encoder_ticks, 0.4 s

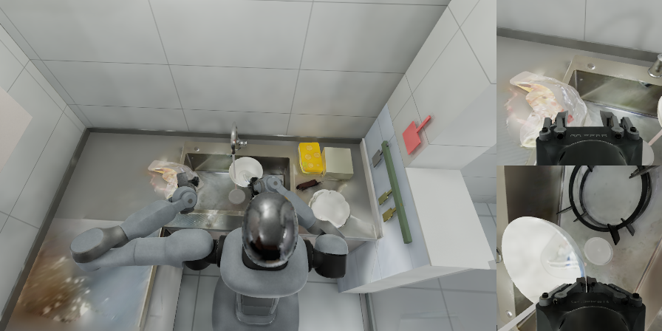R joints -41 76 -20 107 123 39 78, 444 75 248, 36 36 -86, -89 -16 -44, 3. L joints 0 9 58 -140 -116 10 -58, 411 371 384, 68 18 -71, 26 -97 0, 54. Camera -199 40 1590, 50 3 -86, 5 -100 0
1579,2910,1822,3263,3446,2490,2933,3,2049,2154,2705,461,729,2158,1392,54

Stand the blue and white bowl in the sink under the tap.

1556,3022,1792,3067,3436,2436,2796,0,2049,2154,2705,461,729,2158,1392,54
